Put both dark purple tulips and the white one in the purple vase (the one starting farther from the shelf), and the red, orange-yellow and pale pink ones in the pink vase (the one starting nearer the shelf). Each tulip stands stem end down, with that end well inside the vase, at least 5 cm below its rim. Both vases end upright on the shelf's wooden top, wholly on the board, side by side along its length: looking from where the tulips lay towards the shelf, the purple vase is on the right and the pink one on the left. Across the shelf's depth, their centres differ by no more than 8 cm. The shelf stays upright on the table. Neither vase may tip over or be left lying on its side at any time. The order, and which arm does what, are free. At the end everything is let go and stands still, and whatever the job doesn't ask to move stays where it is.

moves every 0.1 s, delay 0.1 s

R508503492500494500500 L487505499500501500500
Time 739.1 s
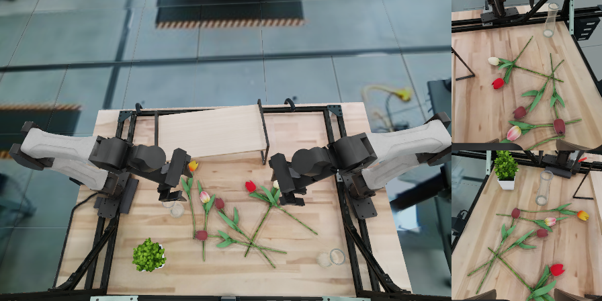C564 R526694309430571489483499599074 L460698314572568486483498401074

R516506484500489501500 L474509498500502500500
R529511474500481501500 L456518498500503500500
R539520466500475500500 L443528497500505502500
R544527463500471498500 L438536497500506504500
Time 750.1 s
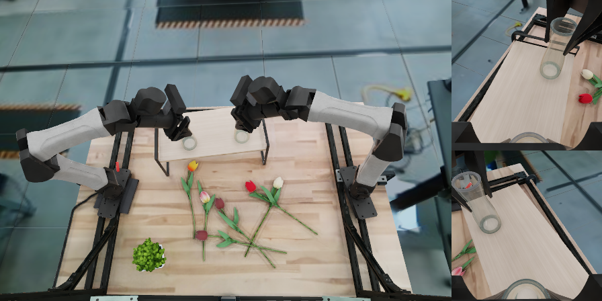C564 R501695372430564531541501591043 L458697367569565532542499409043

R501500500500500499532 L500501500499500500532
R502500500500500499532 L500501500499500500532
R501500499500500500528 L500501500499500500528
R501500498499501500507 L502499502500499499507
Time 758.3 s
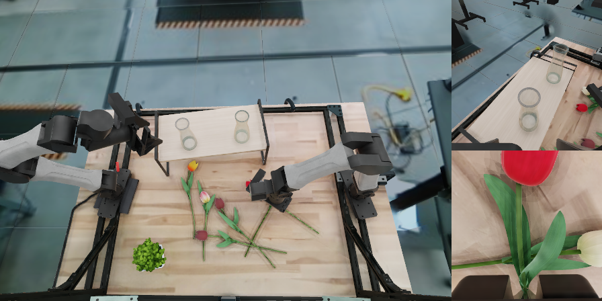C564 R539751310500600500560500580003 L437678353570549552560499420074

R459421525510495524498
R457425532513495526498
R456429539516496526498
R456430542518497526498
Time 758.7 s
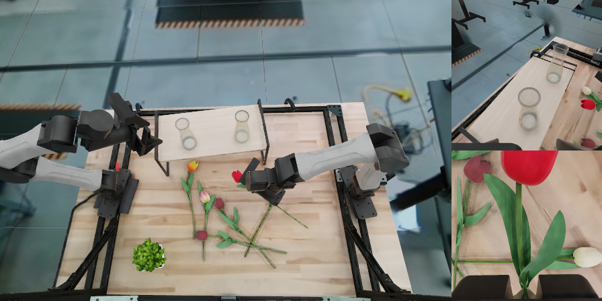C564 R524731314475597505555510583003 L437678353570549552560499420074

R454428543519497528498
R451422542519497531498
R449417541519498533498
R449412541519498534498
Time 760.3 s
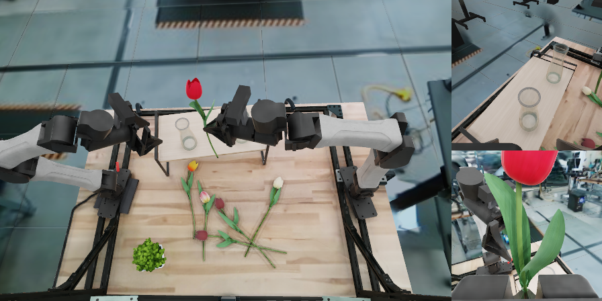C564 R474652347408509538538503592003 L437678353570549552560499420074

R471433544520507526498
R475447539517506522498
R479459533515504519498
R491467521511503514498
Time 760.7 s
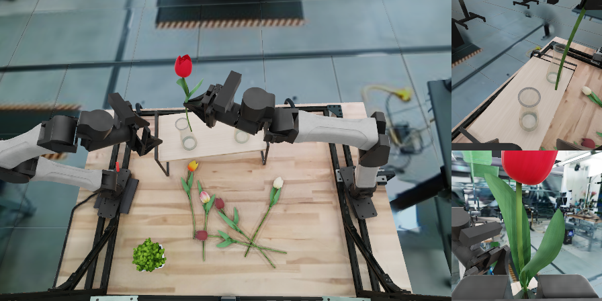C564 R462643358410487542543496590003 L437678353570549552560499420074

R500469513508502510498
R506468508505501508498
R508469507504501508498
R508472507503502506498
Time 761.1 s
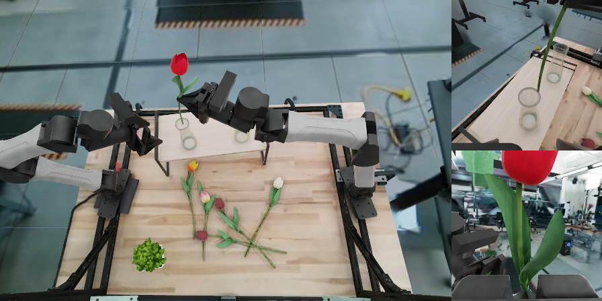C564 R460642360411481541542495590003 L437678353570549552560499420074

R508475508503502505498
R508479507502502504498
R506487506502502503498
R503496503
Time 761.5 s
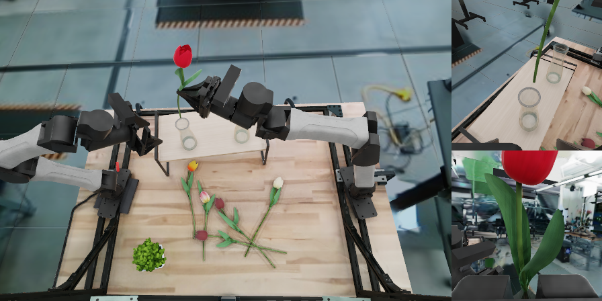C564 R462636362412476542544494590003 L437678353570549552560499420074

R502498500
R502499499
R502499499
hold
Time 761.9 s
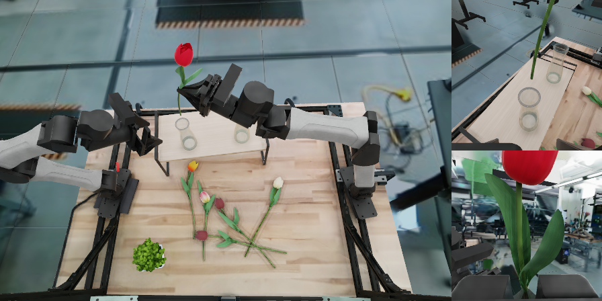C564 R462636362412475542544494589003 L437678353570549552560499420074

R502499499
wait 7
R501509500 L497503491498498499466
R501518499499500499498 L495506483496496499466
R499529500 L493512475495493499480
R496534500 L490516475494488499500
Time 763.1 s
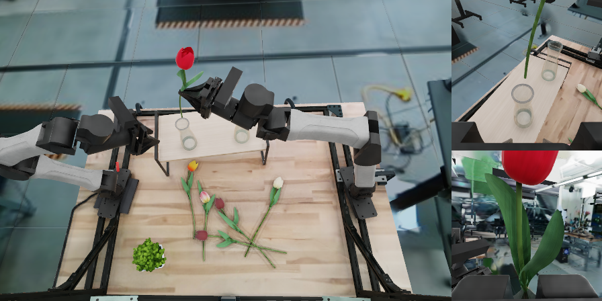C564 R462641362412477542544493589003 L437679347571551548558497418037

R490543504496499498498 L491521477494484500500
R486548507494499495498 L492525481494482500500
R482543509490499493498 L495527484494480500500
R477546514488500490498 L499529485494479500500
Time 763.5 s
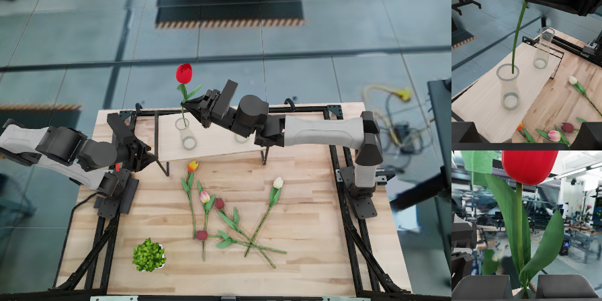C564 R461652362411481542544494590003 L436685336567556550564491424040

R474558516486500485498 L504534485493477502500
R474570515485499480498 L507537484491476502500
R479572511485499479498 L511538485489474503500
R483569507486498480498 L514538484487473503500
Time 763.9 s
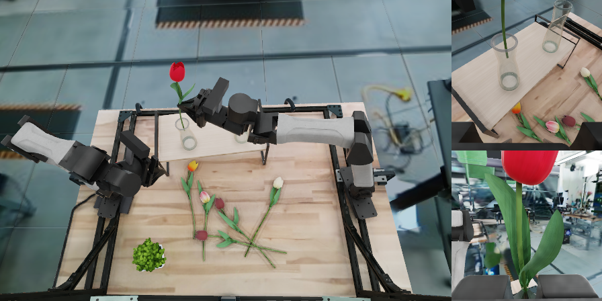C564 R456662366411494545545500589003 L438698329550565557579493439040

R486559504488498483498 L516537482485472504500
R489551502490497486498 L517534479482472503500
R491540502492498489498 L517534479481472503500
R492532502494498492498 L516535480481471504500
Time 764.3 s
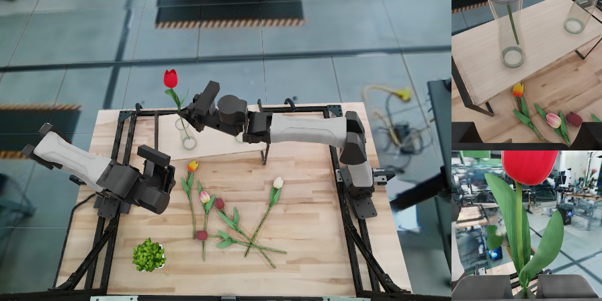C564 R455671366410506544544503590003 L444711323529575560592495461040

R492527502496498493528 L515542480482471505500
R491525503496498494528 L515547480483471506500
R491524503497498494523 L512554488486476504500
R491524503497499494500 L512557495489481501500
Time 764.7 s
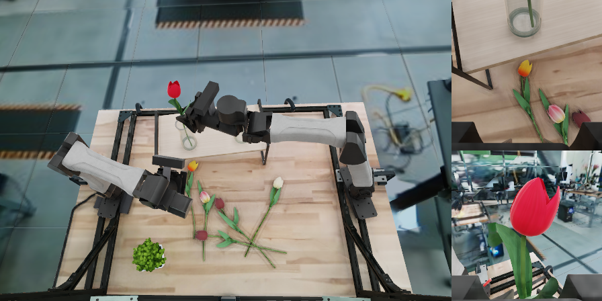C564 R454671366410507543544504590032 L447725319505584554599502487040

R499522500498499494500 L511551501492488497500
R508517496498499495500 L510547503495494496500
R516507492499499497500 L512531501496497495500
R522502489 L514517498497499494500
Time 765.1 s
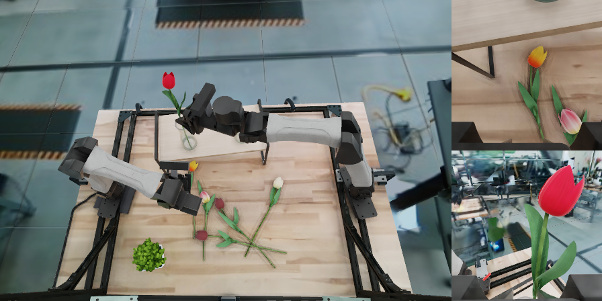C564 R454679367411514543544503590030 L446739321498586551600505496040

R529488486 L513508497497499494500
R533472484500500504500 L509506498498499496500
R536471482501500505500 L506506499498499497500
R538472481501500505500 L505506500
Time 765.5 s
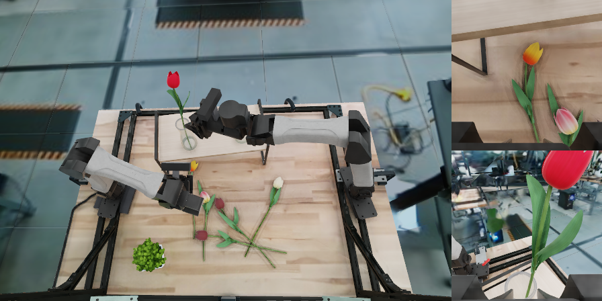C564 R462681365411517543544502590030 L449740320501587550600501496040

R542475474501500505500 L504505500
R545475469501501505500 L502503501
R549476463501504505500 L501502500
R553476461501506505500
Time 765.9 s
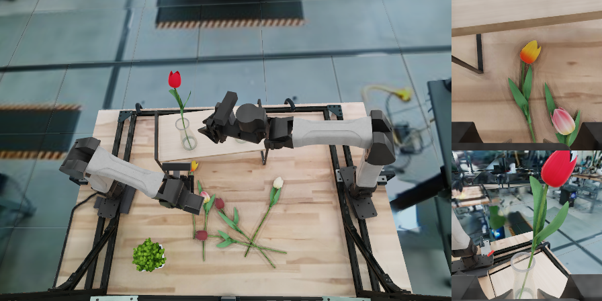C564 R474679357411519541542502591030 L450741320502587548600499497040

R558480459501509504500
R562485459500511503500
R563493462500512501500
R562499467500513499500
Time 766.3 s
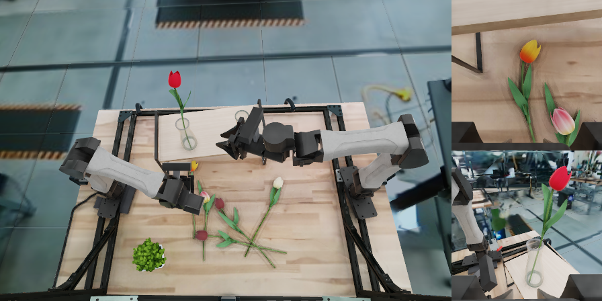C564 R489674340412516544545503589030 L450741320502587548600499497040

R554503477501513498500
R548505485501512498500
R534505496501510499500
R524505503501509499500
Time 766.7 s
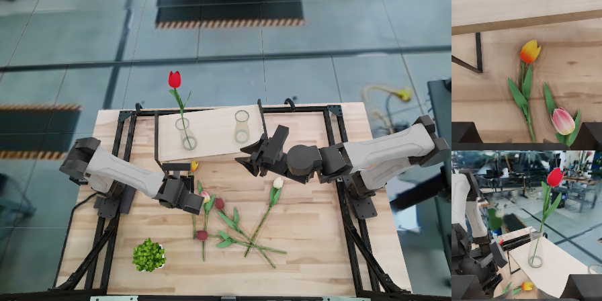C564 R501674331415517550551502586030 L450741320502587548600499497040

R516502506501507500500
R513501504501505500500
R512501502501503500500
R511501501
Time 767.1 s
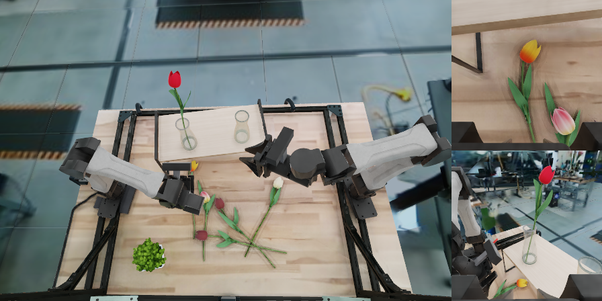C564 R503675332417517554555501584030 L450741320502587548600499497040

R510500500
R507497500
R503497500
hold
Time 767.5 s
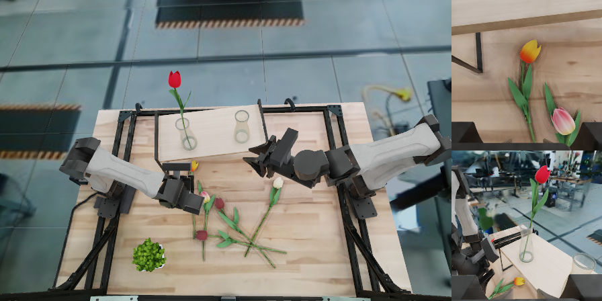C564 R505674332418516555556501583030 L450741320502587548600499497040

hold
R499502500
hold
hold
hold
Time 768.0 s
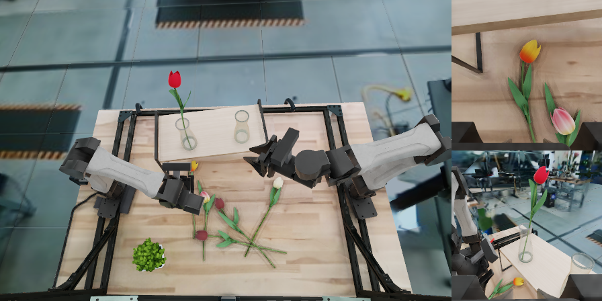C564 R505675332418516555556501583030 L450741320502587548600499497040

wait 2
L501508501500497501500
L503515501500494500500
L503523503500493500500
L505526503499493498500
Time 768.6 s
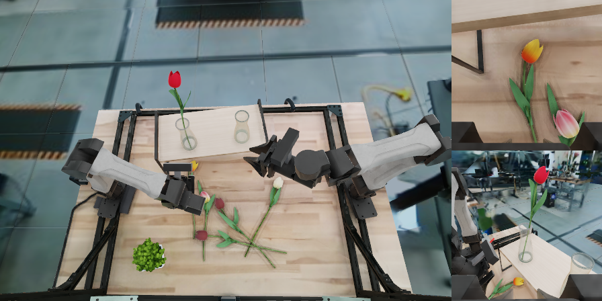C564 R505675332418516555556501583030 L448745321498587550600503499040

L508525503499495496500
L511523503498497495500
L513520502498498494500
L513517501498498494500
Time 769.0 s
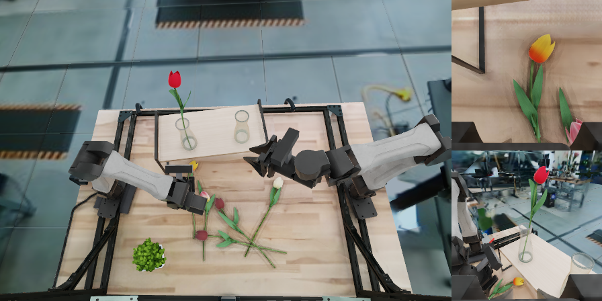C564 R505675332418516555556501583030 L447753323495587550600505503040

L513513499498499494500
L512511497499500494500
L511508497499500495500
L510508497499500496500
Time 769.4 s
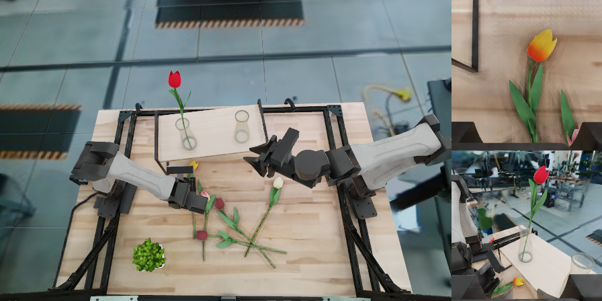C564 R505675332418516555556501583030 L448756323496587549600503503040

L510507498499500496500
L509507498499500496500
L508506498499500496500
L508507498499500497500
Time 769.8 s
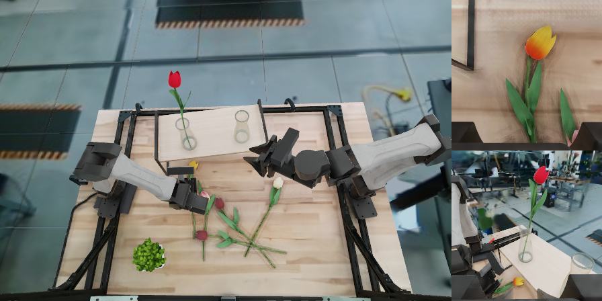C564 R505675332418516555556501583030 L449757323496587549600503503040

L507507498499500497500
L507507498499500497500
L507507498499500497500
L508507498499500497500
L507507498499500497500
L507507498499500497500
L507507498499500497500
L507507498499500497500
L507505498499500497500
L507503498499500497500
L507503498499500497460
L507503498499500497460
L505502498499500498474
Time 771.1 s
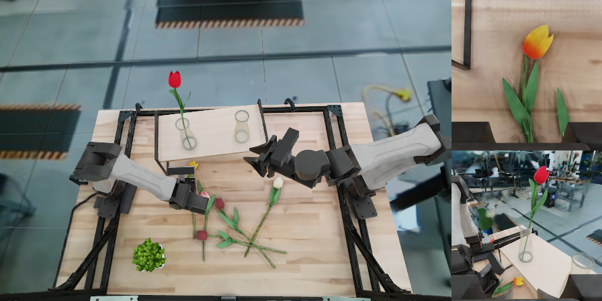C564 R505675332418516555556501583030 L450758323498587549600501503005

L502502498499500499495
L503502498
L502502499
L502502499
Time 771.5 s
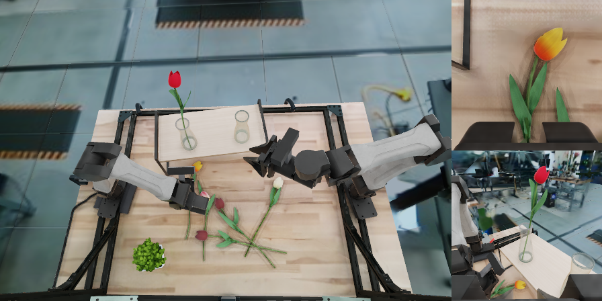C564 R505675332418516555556501583030 L450758323498587549600501503002

L503489495
L503475492
L504460476
L507445461499498498498
L515435459500506492498
L517433466501513489498
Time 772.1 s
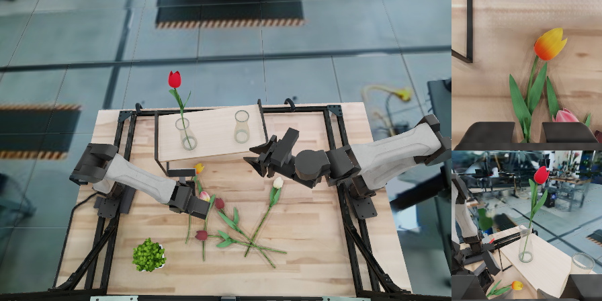C564 R505674332418516555556501583030 L454747313502588547600498499002

L515437490505518486498
L519435506507521482498
L524431523511523478498
L528430533514524475498
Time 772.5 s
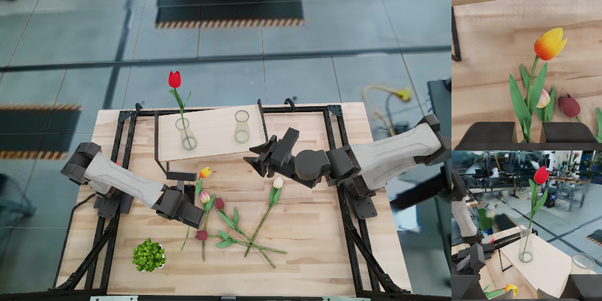C564 R505674332418516555556501583030 L458733310521586546597486481002

L528430542517523474498
L527429549520521474498
L524423549522518473498
L522419547523517472498
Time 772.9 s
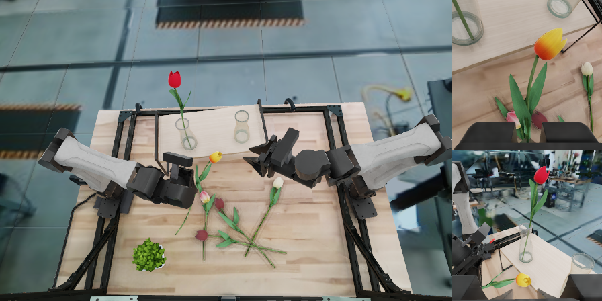C564 R505674332418516555556501583030 L464716323549573547586469458002

L516414545525514473498
L512411545526512473498
L506408542528509473498
L501407541528507474498
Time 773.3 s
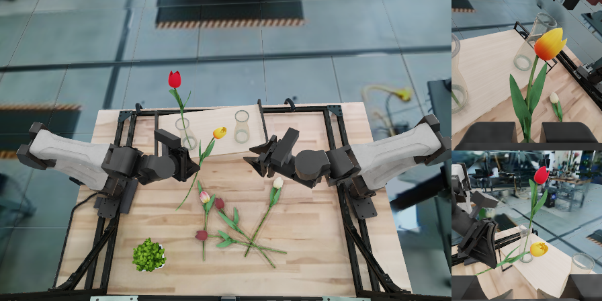C564 R505674332418516555556501583030 L469695335572548550569460440002

L495405538529505474498
L490404536529503474498
L485406531529502475498
L483408527529502475498
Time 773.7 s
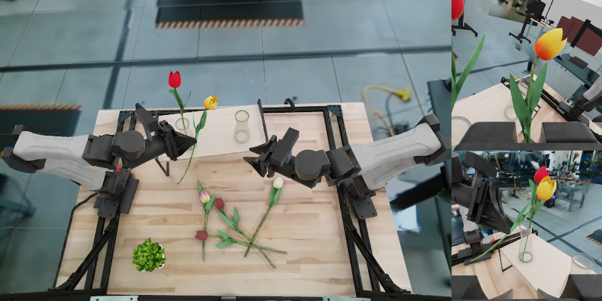C564 R505674332418516555556501583030 L468671348581515556557463427002

L480412524530501476498
L478416521530500476498
L475425519530499478498
L474431518530498478498
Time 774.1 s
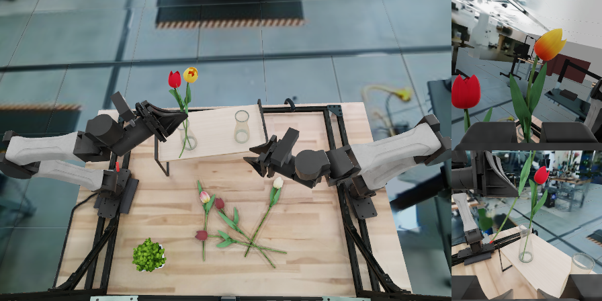C564 R505674332418516555556501583030 L465651357581484556551473418002

L473444517529497481498
L474453515528497482498
L476464510524497485498
L477471506521498487498
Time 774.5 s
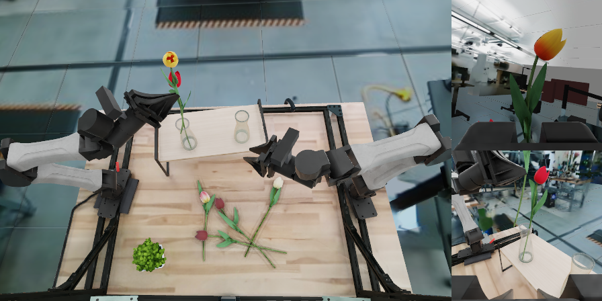C564 R505674332418516555556501583030 L461643365575461553553487416002

L481473499515499489498
L483474496510500490498
L485474493506501491498
L486479495504501493498
